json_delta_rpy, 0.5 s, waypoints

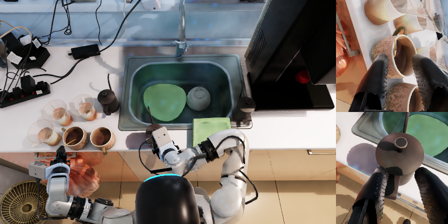R 266 12 116, 73 26 -63, 33 -95 -1, 34. L 275 378 103, 82 26 -52, 58 -34 74, 27. Camera 11 -5 862, 44 -4 -90, -14 -99 -3

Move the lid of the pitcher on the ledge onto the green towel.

{"right": {"position": {"x": 12.3, "y": 0.6, "z": 20.9}, "rotation": {"roll": 0.0, "pitch": -1.5, "yaw": 3.3}}, "left": {"position": {"x": -0.1, "y": 0.1, "z": 0.1}, "grip": 0.36}}
